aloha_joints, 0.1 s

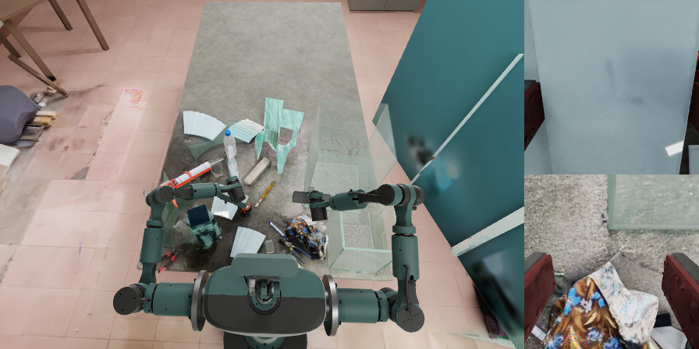R joints 26 91 122 96 85 -35 -77, 468 -184 197, 40 -4 -91, -9 -100 0, 46. L joints -16 90 39 -76 -110 62 -46, 494 176 83, 10 11 -99, -35 -93 -14, 61. Camera -128 -9 1357, 53 3 -85, 3 -100 -1
[-0.271, 1.571, 0.681, -1.322, -1.913, 1.075, -0.800, 0.71, 0.449, 1.580, 2.137, 1.677, 1.485, -0.604, -1.344, 0.54]

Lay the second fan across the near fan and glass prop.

[-0.273, 1.581, 0.684, -1.324, -1.906, 1.069, -0.813, 0.23, 0.452, 1.580, 2.141, 1.675, 1.491, -0.613, -1.349, 0.54]
